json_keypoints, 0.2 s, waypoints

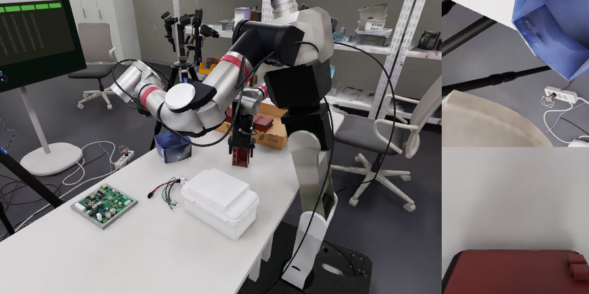R 155 3 62, 0 1 -100, -96 -30 0, 87. L 406 246 325, 35 -66 -67, 4 72 -69, 45. Camera -332 924 745, 46 -71 -53, -84 -54 0
{"right": {"points": [155.1, 1.9, 181.7, 206.1, 18.4, 61.7, 103.9, -13.3, 61.7]}, "left": {"points": [364.3, 324.4, 405.3, 407.9, 269.1, 302.8, 405.0, 222.0, 347.7]}}

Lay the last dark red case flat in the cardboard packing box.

{"right": {"points": [155.7, 2.8, 178.8, 207.5, 18.8, 59.0, 104.6, -13.3, 58.7]}, "left": {"points": [364.0, 324.5, 405.0, 406.7, 252.8, 318.2, 405.8, 238.4, 332.0]}}
